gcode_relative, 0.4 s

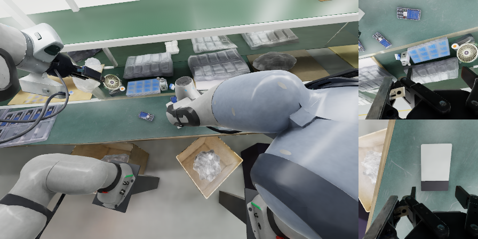R 414 67 29, 0 -1 -100, 82 57 -1, 73. L 352 443 402, 49 1 -87, 3 100 3, 88. Camera 57 -7 714, 45 16 -88, 19 -98 -8

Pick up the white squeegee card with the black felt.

T1 G91 G1 X-0.4 Y0.2 Z-10.3 A0.0 B0.0 C0.0 S72.3
